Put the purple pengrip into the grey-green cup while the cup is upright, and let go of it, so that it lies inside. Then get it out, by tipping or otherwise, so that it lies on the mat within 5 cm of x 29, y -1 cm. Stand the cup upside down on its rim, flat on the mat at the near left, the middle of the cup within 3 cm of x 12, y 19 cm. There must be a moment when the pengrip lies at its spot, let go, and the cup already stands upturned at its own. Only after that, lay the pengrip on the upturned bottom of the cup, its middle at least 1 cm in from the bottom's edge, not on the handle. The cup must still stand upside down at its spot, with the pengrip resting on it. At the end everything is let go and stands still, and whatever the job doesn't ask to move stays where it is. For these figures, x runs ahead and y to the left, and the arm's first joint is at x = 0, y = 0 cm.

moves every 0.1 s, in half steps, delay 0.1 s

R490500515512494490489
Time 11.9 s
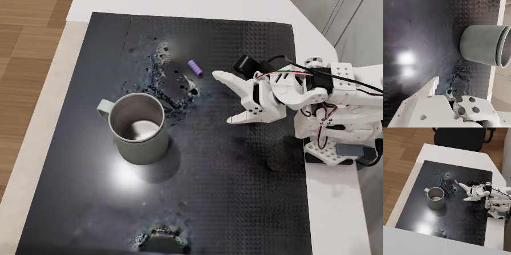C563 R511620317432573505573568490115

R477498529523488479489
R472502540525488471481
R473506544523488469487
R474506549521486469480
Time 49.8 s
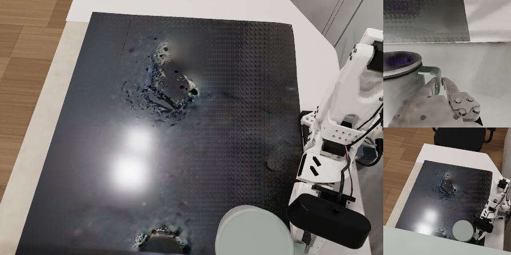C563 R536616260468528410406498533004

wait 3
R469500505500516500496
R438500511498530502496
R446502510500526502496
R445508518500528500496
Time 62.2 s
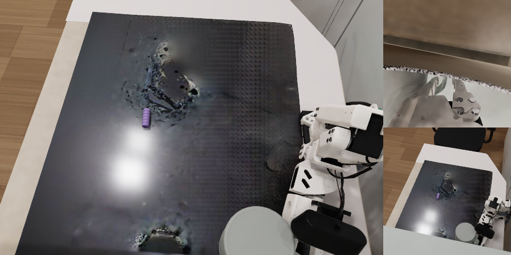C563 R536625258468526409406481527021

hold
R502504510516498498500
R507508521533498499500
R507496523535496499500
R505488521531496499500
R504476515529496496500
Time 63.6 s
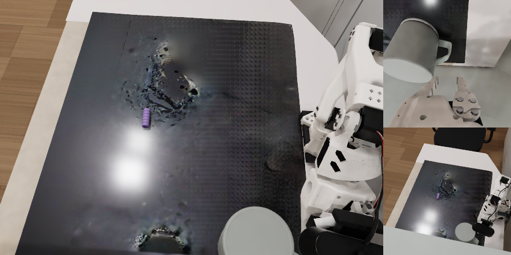C563 R536606264478579443403490523027

R459486502507538483500
R457490504502538486500
R458496508500540486500
R458498508498542486500
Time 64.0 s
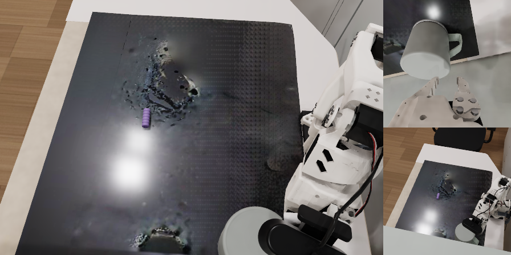C563 R529603264474584452412500547028

R458500510498540486500
R457500514500540488500
R457500516498540488500
R457502516496540487500
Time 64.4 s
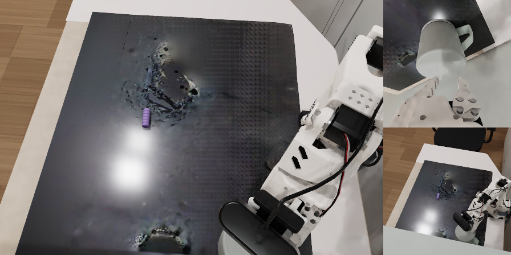C563 R521603266470586459428508569028

R459504518496540487500
R458502520496542489500
R458502522496542489505
R458502522496540489505
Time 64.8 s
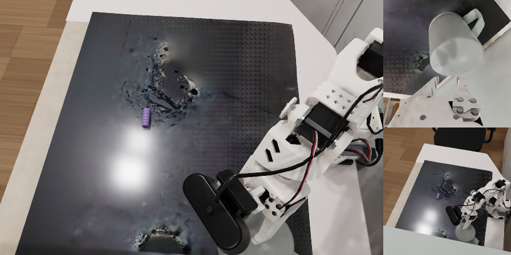C563 R513603269467587465451516586028

R460504524496540489500
R460506526496542489500
R461506528496542489500
R463506531495540491500
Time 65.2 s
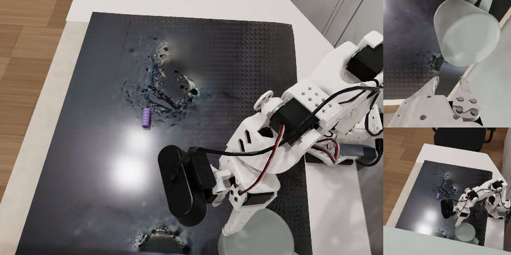C563 R505604273465589471477521595032

R463506531493540493500
R463508533493542491500
R462508535493542491500
R464510535495540491500
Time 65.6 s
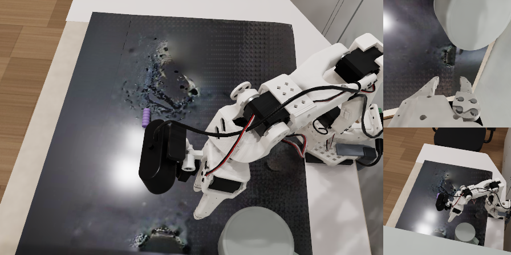C563 R498606279463590478506526596032

R466512537495542491500
R468512540493542491500
R469512542493542493500
R469512542493540493500
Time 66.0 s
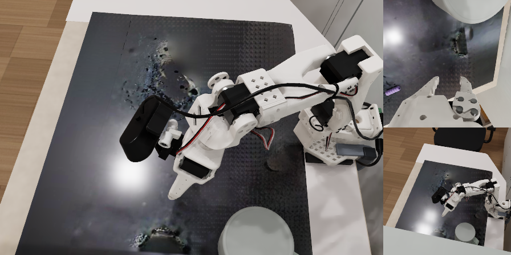C563 R492608286464592484534529589032

R469512542493540493500
R471512544493542493500
R475514547493542493500
R474516549493542493500
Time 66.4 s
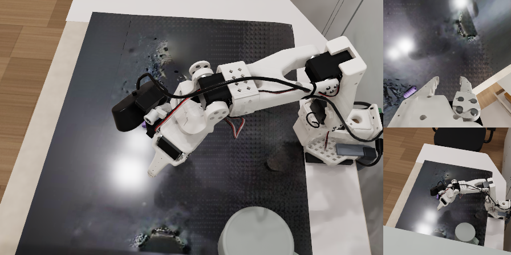C563 R486610293464593489558531575032

R476516549493542495500
R478516549493540495500
R480516552493540495500
R480514554493542495500
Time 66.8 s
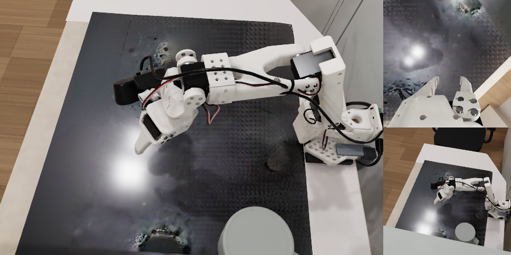C563 R481614302466594495578532554032

R484516554493542493500
R484516552493542495500
R488516549495538495500
R491514545495532495500
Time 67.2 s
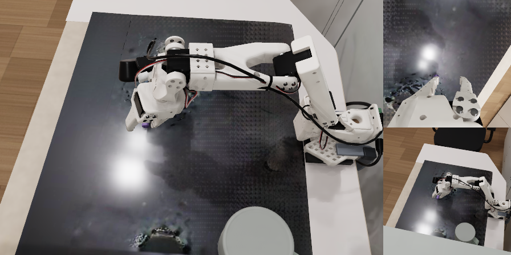C563 R478617312468595499591531529032

R494510538496528497500
R497506522498516500500
R497504520498514500500
R495502519498514500500
